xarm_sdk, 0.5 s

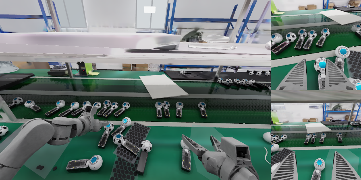R 212 -260 206, 93 -1 -37, -2 -100 -2, 119. L 396 234 101, 75 -14 -65, -19 -98 -1, 64. Base. Camera -118 23 632, 87 1 -49, 2 -100 2
right.set_servo_cartesian([212.0, -259.9, 205.7, -176.5, -67.9, -4.2])
right.set_gripper_position(843)
left.set_servo_cartesian([396.4, 234.2, 101.4, -179.5, -49.7, -11.6])
left.set_gripper_position(455)
base.move(0.0, 0.0, 0.0)

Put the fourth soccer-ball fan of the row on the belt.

right.set_servo_cartesian([211.9, -259.9, 205.8, -176.5, -67.9, -4.2])
left.set_servo_cartesian([333.1, 222.1, 94.0, -180.4, -49.2, -9.4])
left.set_gripper_position(464)
base.move(-0.3, 0.0, 0.0)
